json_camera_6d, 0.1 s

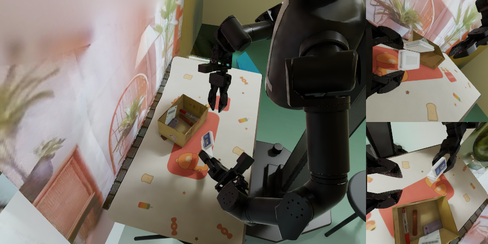R 150 -57 1237, -7 92 38, -70 -31 64, 31. L 99 137 1173, -32 -44 84, 70 49 52, 56. Camera 1093, 0 -61 -79
{"right": {"position": [0.150, -0.057, 1.237], "rotation": [-0.712, 0.220, -0.667, -0.699, -0.311, 0.643], "gripper": 0.031}, "left": {"position": [0.099, 0.137, 1.173], "rotation": [0.637, -0.755, -0.154, 0.702, 0.486, 0.520], "gripper": 0.056}}

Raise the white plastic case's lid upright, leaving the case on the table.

{"right": {"position": [0.147, -0.054, 1.240], "rotation": [-0.804, 0.145, -0.576, -0.578, -0.414, 0.703], "gripper": 0.031}, "left": {"position": [0.086, 0.165, 1.164], "rotation": [0.511, -0.837, -0.196, 0.780, 0.356, 0.515], "gripper": 0.043}}
